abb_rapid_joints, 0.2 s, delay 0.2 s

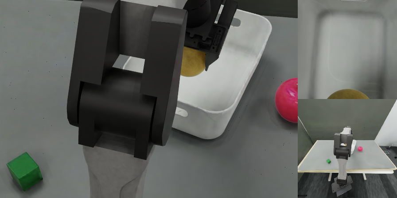R joints -29 110 99 -55 3 7, 367 -205 129, 34 -24 -91, -59 -81 -1, 63. Camera -200 -9 690, 65 -15 -74, -22 -97 0
MoveAbsJ [-28.8,109.6,99.1,-55.3,2.6,6.6], vmax, fine, tool0;
g_MoveTo 63.2;

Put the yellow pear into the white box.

MoveAbsJ [-29.2,123.3,112.1,-55.5,4.3,9.3], vmax, fine, tool0;
g_MoveTo 22.4;
